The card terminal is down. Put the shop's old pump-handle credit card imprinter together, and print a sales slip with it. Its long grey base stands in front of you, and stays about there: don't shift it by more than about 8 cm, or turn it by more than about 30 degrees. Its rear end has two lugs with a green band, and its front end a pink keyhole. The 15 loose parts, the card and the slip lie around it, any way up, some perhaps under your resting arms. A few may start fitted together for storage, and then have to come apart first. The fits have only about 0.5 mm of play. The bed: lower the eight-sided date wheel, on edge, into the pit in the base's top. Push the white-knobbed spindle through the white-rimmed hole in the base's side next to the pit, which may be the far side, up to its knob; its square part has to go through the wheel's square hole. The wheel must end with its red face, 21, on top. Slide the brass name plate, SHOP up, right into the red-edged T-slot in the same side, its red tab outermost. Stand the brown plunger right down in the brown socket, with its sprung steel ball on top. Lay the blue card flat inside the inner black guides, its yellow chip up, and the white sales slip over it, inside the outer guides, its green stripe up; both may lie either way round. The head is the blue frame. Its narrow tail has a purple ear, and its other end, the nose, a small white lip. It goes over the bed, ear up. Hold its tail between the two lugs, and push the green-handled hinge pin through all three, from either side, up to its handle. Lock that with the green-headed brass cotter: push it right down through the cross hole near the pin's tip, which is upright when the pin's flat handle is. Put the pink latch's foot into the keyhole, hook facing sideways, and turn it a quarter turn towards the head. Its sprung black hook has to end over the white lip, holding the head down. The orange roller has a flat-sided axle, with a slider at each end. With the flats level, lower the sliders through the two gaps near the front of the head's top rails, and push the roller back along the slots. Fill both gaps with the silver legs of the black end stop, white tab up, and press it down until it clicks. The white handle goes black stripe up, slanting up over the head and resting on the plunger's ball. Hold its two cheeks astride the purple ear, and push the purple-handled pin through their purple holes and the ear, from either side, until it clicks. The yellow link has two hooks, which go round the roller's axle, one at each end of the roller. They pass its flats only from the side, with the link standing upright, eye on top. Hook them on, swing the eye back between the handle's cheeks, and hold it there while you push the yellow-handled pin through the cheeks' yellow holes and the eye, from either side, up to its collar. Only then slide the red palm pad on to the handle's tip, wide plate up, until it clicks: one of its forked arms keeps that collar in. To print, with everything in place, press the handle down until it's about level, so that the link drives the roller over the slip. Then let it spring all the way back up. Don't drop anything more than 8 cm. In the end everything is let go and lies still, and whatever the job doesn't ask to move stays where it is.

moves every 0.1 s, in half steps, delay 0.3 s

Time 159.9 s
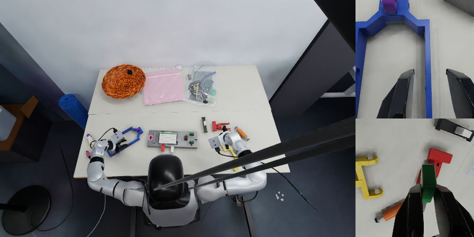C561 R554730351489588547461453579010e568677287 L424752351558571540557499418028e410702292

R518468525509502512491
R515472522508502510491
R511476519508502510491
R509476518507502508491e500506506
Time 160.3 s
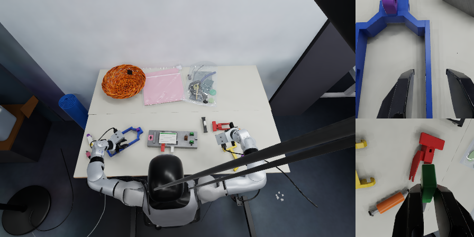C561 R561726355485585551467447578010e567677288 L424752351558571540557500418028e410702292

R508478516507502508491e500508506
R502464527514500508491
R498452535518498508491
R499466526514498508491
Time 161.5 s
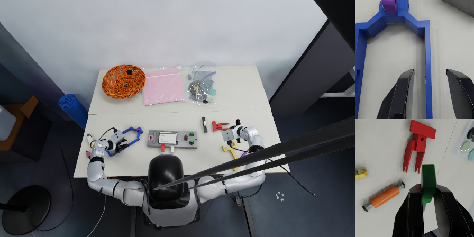C561 R565723357481583553471444577010e567676291 L424752351558571540557500418028e410702292

R499494503
hold
hold
hold
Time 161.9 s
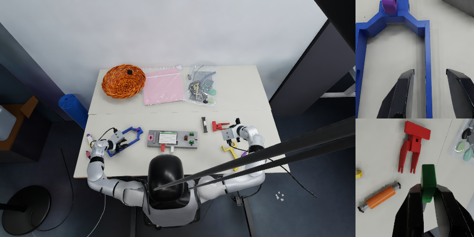C561 R564722358480582554471442576010e567676291 L424752351558571540557500418028e411703292

hold
L508516505
L514530510
L510532509
L505524509
L505520509
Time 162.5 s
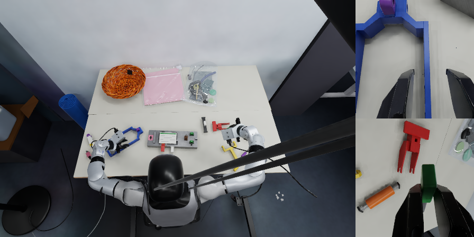C561 R564721358480581554471442576010e567676291 L426755352559570539556499417028e411704293

L507518508
L502512506
L502510506
L505510507
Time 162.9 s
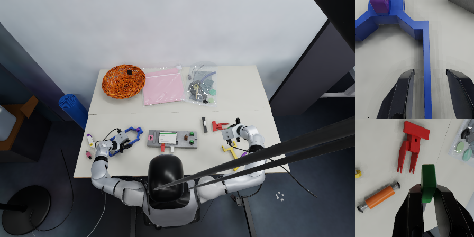C561 R564721358480581555471442576010e567676291 L428758353559570539556499417028e413707295

L507514506
L507514506
L504510505
L499504503
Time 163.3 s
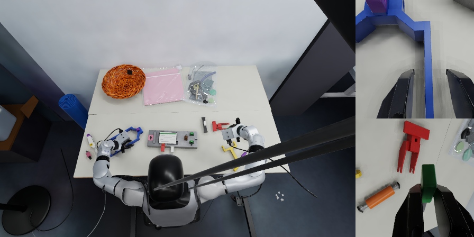C561 R564721358480581555471442576010e567676291 L429760354559570539557499418028e414708296

hold
L498500501500500500471
L501500502500500500471
L501500502500500500486
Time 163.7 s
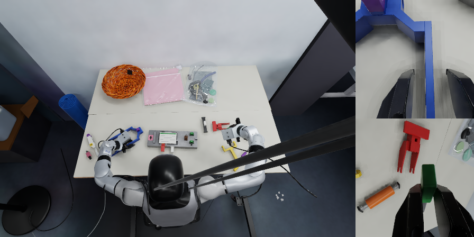C561 R564721358480581555471442576010e567676291 L429761355559571540557499418028e414709296

L500502500500500500495
L500500500500500500495
L500500500500500500495
hold
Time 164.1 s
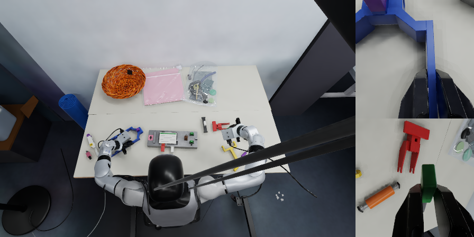C561 R564721358480581555471442576010e567676291 L429761355558571540557499418006e414708296

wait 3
L504478499
L508454499500502500495
L544438497501512497495
L578434497501520497495
L591444492501524497495
L586456490499522498495
L579462490499520498495
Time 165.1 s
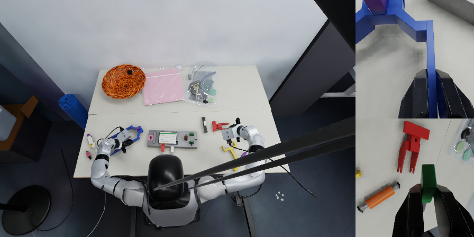C561 R564721358480581555471442576010e567676291 L434753354560571536552500415006e412704295

L578462492499520498495
L578462492501520497495
L578466491499520498495
L581468489499520498495
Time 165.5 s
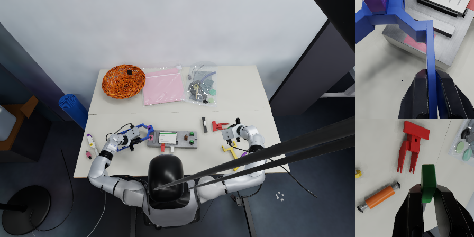C561 R564721358480581555471442576010e567676291 L449746352564571527540499408006e412700297

L582468491500520500495
L581470489502522499495
L581472489502522499495e526510535
L582476491499522498495e532512539
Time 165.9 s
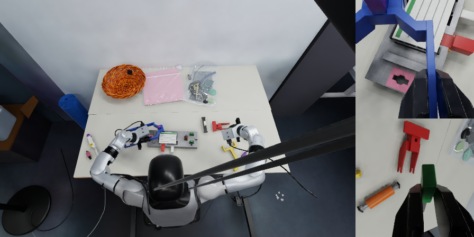C561 R564721358480581555471442576010e567676291 L463740351567572519528499404006e415699301

L580472496502522499495
L577470499504520500495
L575478496504520500495
L573484494503518501495
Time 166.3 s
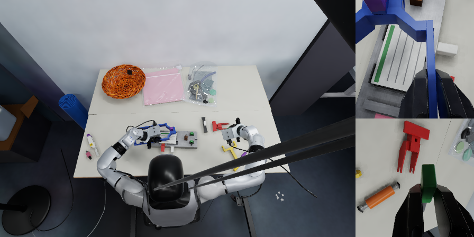C561 R564721358480581555471442576010e567676291 L478737348570571507513497401006e420700308

L569488496503518501495
L565492497502516499495
L542496499502512499495
L520510503
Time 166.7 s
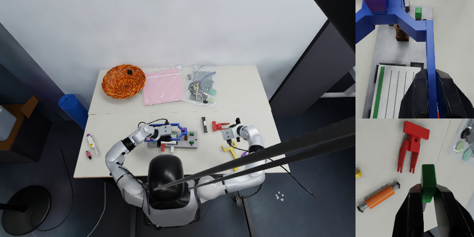C561 R564721358480581555471442576010e567676291 L492734347570571499501498400006e428700314

L508520505
L508514504
L506514504
L508516504
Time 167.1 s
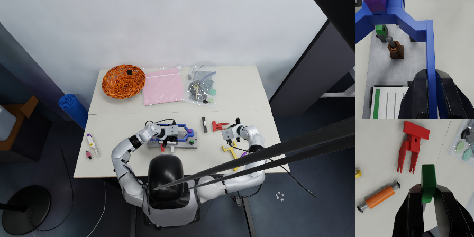C561 R564721358480581555471442576010e567676291 L496737346570572495496497400006e432702317

L507518502
L505508502
L505504502
L507506502
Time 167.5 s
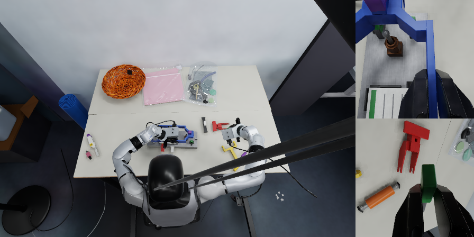C561 R564721358480581555471442576010e567676291 L496741346570572495496497400006e433704317

L507510502
L507510502
L507508502
L507502502
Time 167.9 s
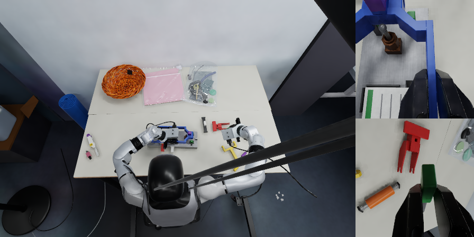C561 R564721358480581555471442576010e567676291 L496744346570572495496497400006e433705317

L507496502
L507494502
L507494502
L507494502
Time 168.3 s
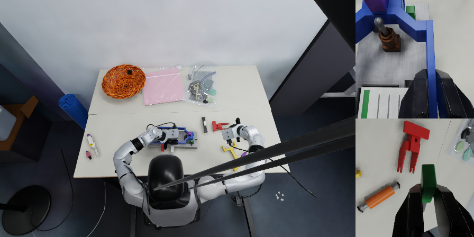C561 R564721358480581555471442576010e567676291 L496745346570572496496498400006e433706316

L507492502
L504492500
L504494500
L503494501
L503496501
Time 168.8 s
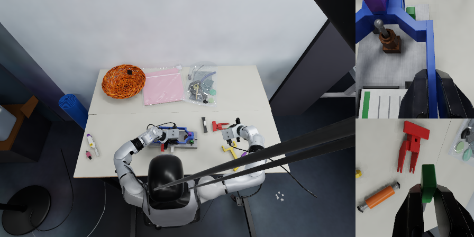C561 R564721358480581555471442576010e567676291 L497745346570571496496498400006e433706316

hold
hold
hold
L500506500
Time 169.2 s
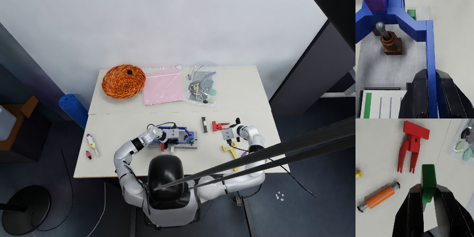C561 R564721358480581555471442576010e567676291 L497745347570571496495499400006e433706316

L498512501503502501495
L498512501
L496514500
L497514497
L497514499
L497514499
L497516499
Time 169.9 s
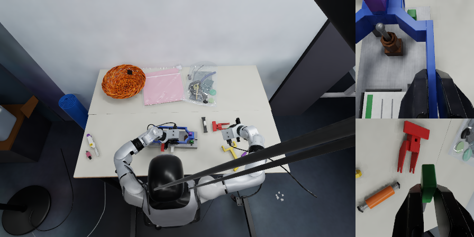C561 R564721358480581555471442576010e567676291 L497746347570571496494500400006e433707316

L497520499
L497520499
L497520499
L496522500
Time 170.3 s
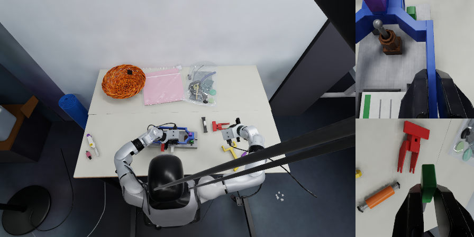C561 R564721358480581555471442576010e567676291 L497747347570571496494500400006e434708316

L496522500
L496520500
L496516500
L496510500
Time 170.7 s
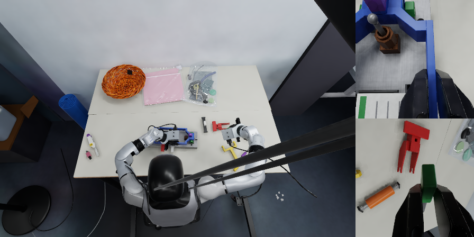C561 R564721358480581555471442576010e567676291 L497750347571571496494500400006e434709316

L496508500
L496508500
L496508500
L497506499
